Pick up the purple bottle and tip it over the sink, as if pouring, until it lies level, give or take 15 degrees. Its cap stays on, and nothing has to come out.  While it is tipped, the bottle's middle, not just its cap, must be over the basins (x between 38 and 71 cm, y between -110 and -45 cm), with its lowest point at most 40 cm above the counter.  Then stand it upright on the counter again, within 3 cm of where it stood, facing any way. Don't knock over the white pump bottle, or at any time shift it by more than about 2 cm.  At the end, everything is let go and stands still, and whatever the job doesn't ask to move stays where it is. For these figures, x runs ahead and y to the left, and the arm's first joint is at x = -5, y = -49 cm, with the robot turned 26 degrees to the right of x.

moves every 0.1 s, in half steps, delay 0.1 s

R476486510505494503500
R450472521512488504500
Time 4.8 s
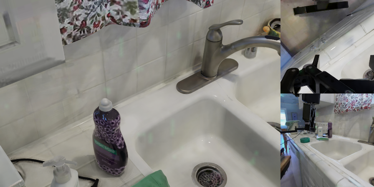C542 R624666364492599485400492502087e629561260

R450470521512486504500
R436462527517484507500
R428456529518482509500
R418452531521480511500
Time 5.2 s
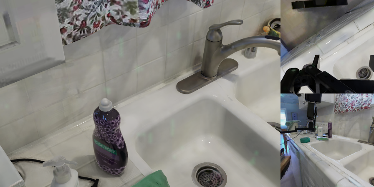C542 R615663368491599490401490494087e629562259

R438460523518484509500
R434462522518484509500
R429462523518482509500
R417460528521478511500
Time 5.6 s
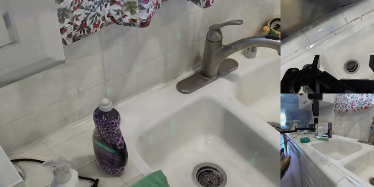C542 R606658372488599497402488485087e630562258

R434466522516482508500
R431468520516482508500
R425468521518482509500
R414464525521480511500
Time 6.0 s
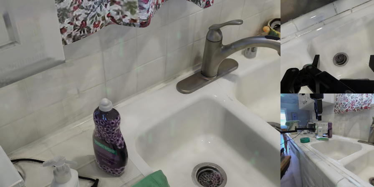C542 R595654375485599503404486476087e630562258

R432470518516484508500
R430472517516482508500
R423474520518480509500
R411472523519478510500
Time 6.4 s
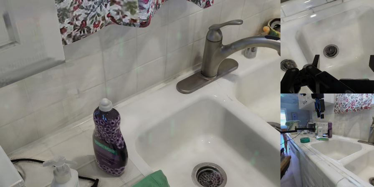C542 R584651377481598509407485466087e631562258

R430478517516484508500
R424482519516482508500
R421484521516480508500
R406484523517478511500
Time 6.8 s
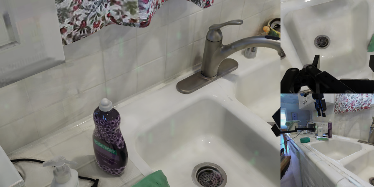C542 R573648379477596516411486457087e631562259

R426488520513484509500
R423490520513482509500
R418490522516482508500
R405490522518478509500
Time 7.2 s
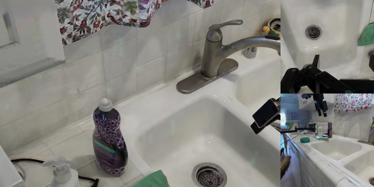C542 R562647381472594520415486449087e631561262

R424492516514482508500
R420494514514482508500
R416494517516482508500
R402494518518478509500
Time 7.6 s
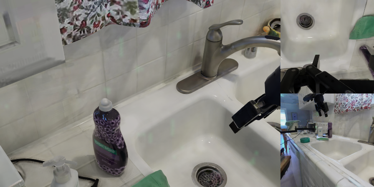C542 R551646382467591525421488441087e629561265

R424496516514482508500
R420500514514482508500
R416500517516482508500
R404502514519478510500
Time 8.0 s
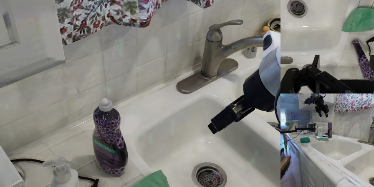C542 R539647383462588528426490433087e627560270

R424502511514482508500
R419504511514482508500
R414504513516482508500
R408504512518480509500
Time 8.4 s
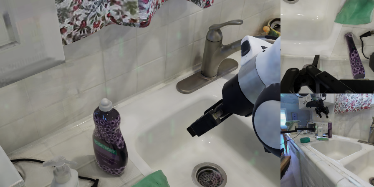C542 R528648383457584531433493426087e624560275

R423506509514484508500
R432506509512484507500
R440504511512486507500
R444502511512488507500
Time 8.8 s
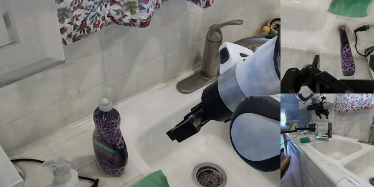C542 R517650383452581533439496421087e620560280

R451500510511490506500
R457500509509490505500
R464498508507492504500
R468498508507494504500
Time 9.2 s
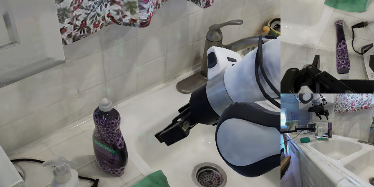C542 R512651383449579533443498418087e617560283

R470496509506494506500
R471496507506494506500
R469496506507494504500
R477496508505496503500
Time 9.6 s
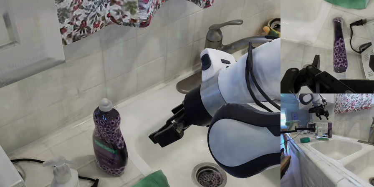C542 R509651384447578534445498417087e616560284

R483496507505496503500
R489494508
R490494506
R492492507
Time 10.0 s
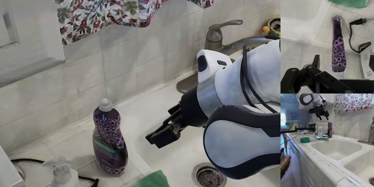C542 R508651384447578534445499416087e615561285

R492492507
R493494505
R495498504
hold
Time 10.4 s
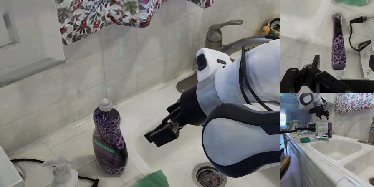C542 R507650384446577534446500416087e615561285

hold
hold
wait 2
R476514510501500503500
R454528523
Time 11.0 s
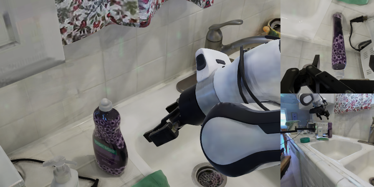C542 R506651385446576535446500416087e613561287

R441538530503500504500
R429548539503500504500
R424552545503500506500
R425548544503500506500
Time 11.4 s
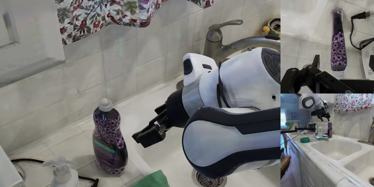C542 R498656389444575536446500416087e607564293

R424548545503500506500
R425544546
R429540544
R447526535
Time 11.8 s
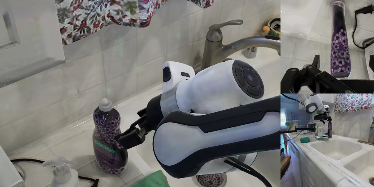C542 R488664394442573537446499416087e598568302

R454522532
R462516529
R465514527
R469514524
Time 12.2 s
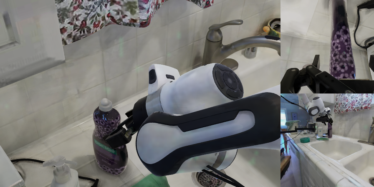C542 R482667398442573536446499416087e593573307

R474512520
R479510518
R480508516
R483508516
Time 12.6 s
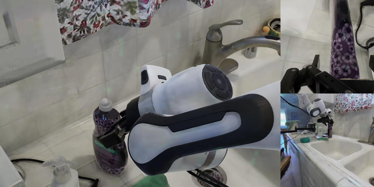C542 R479670400442573536447500415087e590575309

R484508514
R486506513
R490502510
R494500508
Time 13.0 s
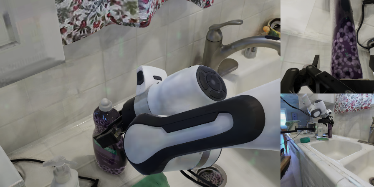C542 R477671401442573536447500415087e588577310

R497498505
R498496504
R499496502
hold
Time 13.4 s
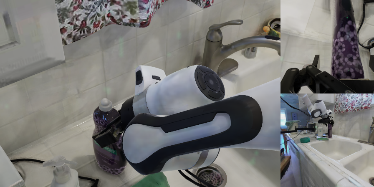C542 R477671402442572537447500415087e588577311

hold
hold
hold
hold
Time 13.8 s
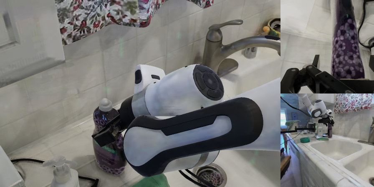C542 R476671402442572537446500416087e588577311

hold
R501500498502500501460
R501500498502500501460
R501500498502500501460
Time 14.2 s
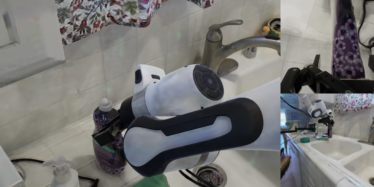C542 R476670402442572537446500416075e588577311

R501502498500500500460
R501502498500500500460
R501502498500500500460
R501502498500500500460
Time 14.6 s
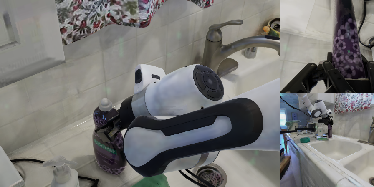C542 R476670402442572538446500416045e588577311

R502504496500500500460
R504504497500500500460
R504504497500500500460
R503504499500500500460
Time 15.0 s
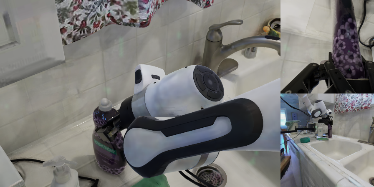C542 R476670402442572538446500416043e588577311

R503504499
R503504499
R503504499
R503504499
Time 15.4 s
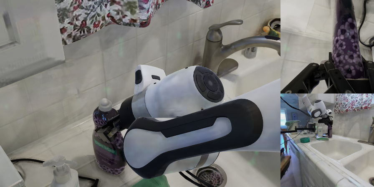C542 R476670402442572538445500416042e588577311

R503492499
R503480499
R513456500
R521432502
R551408507
R577384514
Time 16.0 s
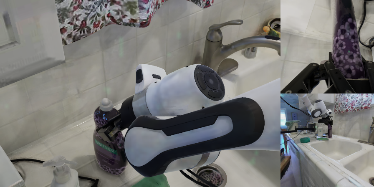C542 R478670402443573537446499416042e590576310

R594376519
R602376518
R602386513504496505490
R569404503504496505490
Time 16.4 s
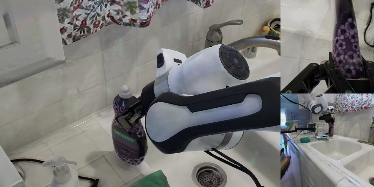C542 R493662406444574537444499417042e597571307

R565414501504496505490
R566420504506496506490
R578420507505496507490
R560422507505496507490
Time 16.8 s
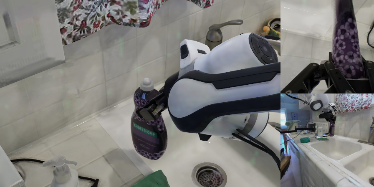C542 R504660408444575536445499417042e603567303

R565420510506498506490
R567418511508498506490
R576418511507496508490
R557420508507496508490
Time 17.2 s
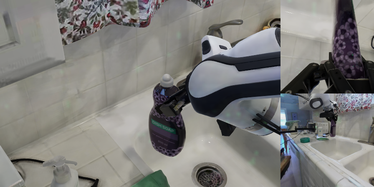C542 R515659410445575536445499417042e607565300

R564420512502496510490
R569420512498498512490
R578420515496498516490
R559420513499498515490
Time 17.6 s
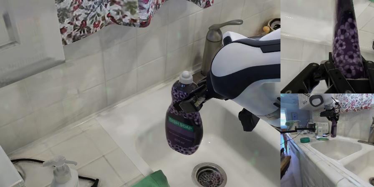C542 R526659411443575533445495417042e611563298

R562418515492498519490
R563418513488498523490
R560418511487496525490
R566416517480498528490
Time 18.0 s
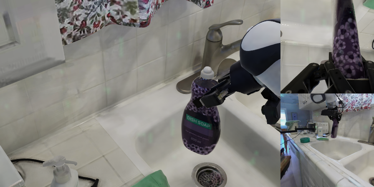C542 R537658413439575527445484418042e615563297

R563416518477498531490
R544414519482498529490
R533414522482500529490
R522414523482500529490
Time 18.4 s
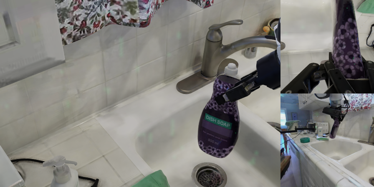C542 R549657413433572517446468422042e618562297

R516418522482498529490
R507422524485500524490
R504426527485500524490
R499428527482502525490
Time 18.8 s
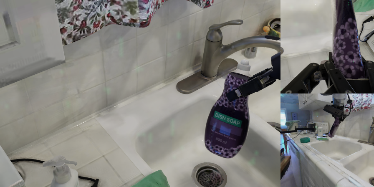C542 R554655413427568509450457425042e620563299

R499428527480502525490
R501428528480502525490
R503428529472502531490
R504426527464504533490
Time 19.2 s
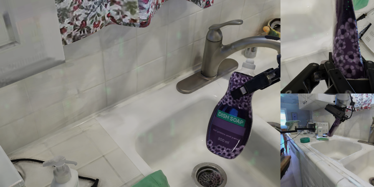C542 R556655413422563502454445431042e620564304

R498426526458504536490
R493428526457504538490
R489430526454502539490
R487430525454502539490
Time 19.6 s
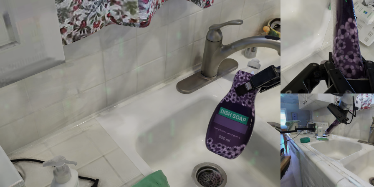C542 R557654413414550492462425445042e621567311

R487430525454500539490
R488430523454500539490
R490428522452500538490
R491428520452500540490
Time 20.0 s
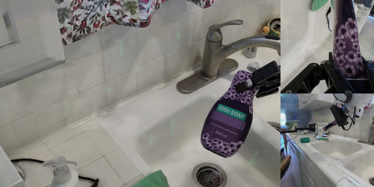C542 R556654414407533484474410464042e621572321

R494426520452500540490
R495426518452498540490
R496426516456498536490
R496426516462496532490
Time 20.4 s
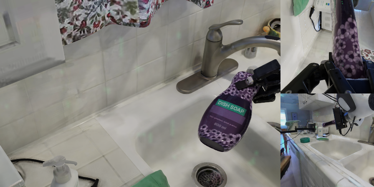C542 R556654414403515480488402486042e622577328

R494426515473496524490
R495424513483496518490
R496424512490496515490
R497422510492496514490
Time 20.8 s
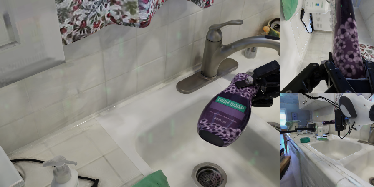C542 R555655415403508479493400495042e623580331

R498422508493496512490
R500424509493496512490
R501434507494496511490
R499454502496498507490
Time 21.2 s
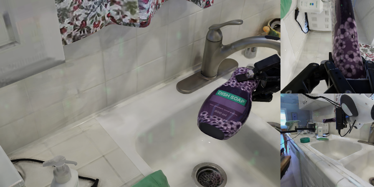C542 R555648417402504478497400496042e623580332

R499476497
R497494494
R498500492
R498502495
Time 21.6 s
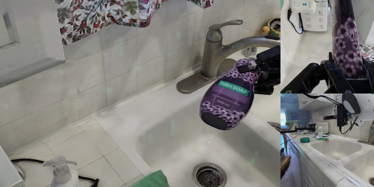C542 R555645417403502477499400497042e623580332

R500502496
R500502496
R500502496
hold
hold
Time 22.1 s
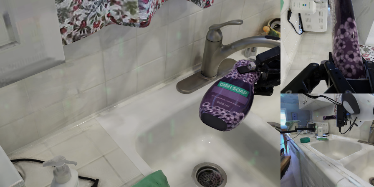C542 R555645416403502477499400498042e623580331

hold
hold
hold
R501504503
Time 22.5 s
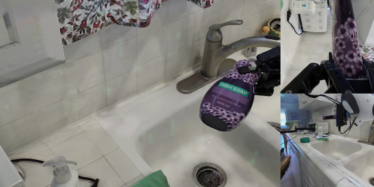C542 R555644416403501477499400498042e623579331

R501504503
R501504503
hold
hold
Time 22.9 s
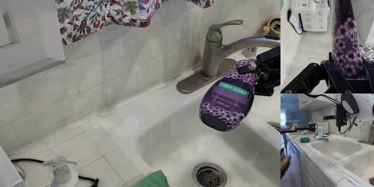C542 R555645416403502478499400498042e623579331

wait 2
R500502500509498496490
R500502500517498489490
R500502500528498481490
R500504496537498472490
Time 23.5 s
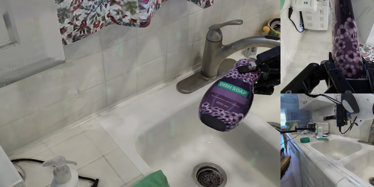C542 R555645417402505479496400492042e623578329

R498504490545496467490
R499506488546496465490
R500506487546496465490
R503508486547496466490
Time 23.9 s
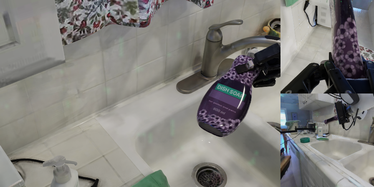C542 R555645418404524483482406471042e622574323

R507510488548496465490
R508510489548496465490
R507508490548496465490
R509504491550496466490
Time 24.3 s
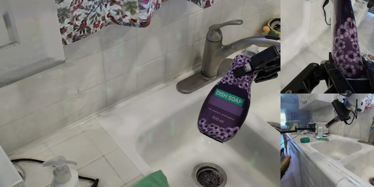C542 R554646418410542491468419451042e621569314

R502504492550496466490
R498504492550496466490
R485504490551494464490
R476502490551494464490
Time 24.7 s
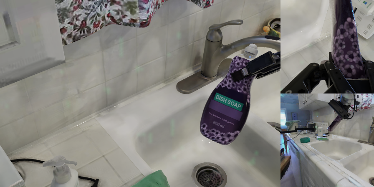C542 R554647417417556502456437436042e620565305

R463502489553494465490
R452500488553494465490
R439500488554494463490
R428498486554492463490
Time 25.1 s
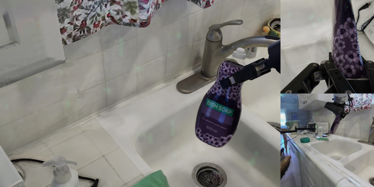C542 R546649415426566516448460425042e619562297

R418492488550492466490
R413488492548492469490
R426484499541492474490
R426482503535494478490
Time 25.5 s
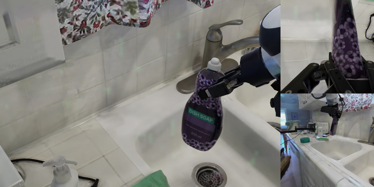C542 R533651410436571528445482419042e616562293

R421482508530494482490
R410480511529496484490
R427482518523496487490
R418484518518496492490
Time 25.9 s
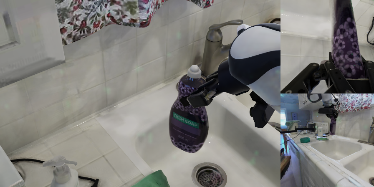C542 R523652406440573533445493417042e614562293

R410482520514496494490
R409478526514498496490
R394478525514498499490
R385478525514496499490
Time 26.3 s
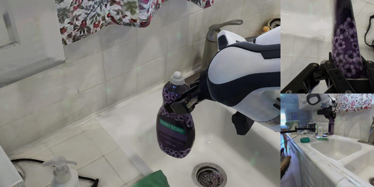C542 R514653403442574534444494417042e611563295

R388480527514496499490
R384482526514496499490
R380486525515496501490
R387486526515496501490
